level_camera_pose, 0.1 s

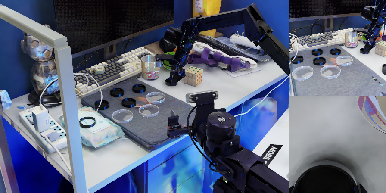R 115 709 1335, -29 96 -2, -2 2 100, 53. L 116 527 816, -30 -1 95, 95 1 30, 88. Camera 725, 0 51 86, 100 0 0
R529677584471596498498502600053 L529632454470499595595501530088

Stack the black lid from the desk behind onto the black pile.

R531667582471596498498502600041
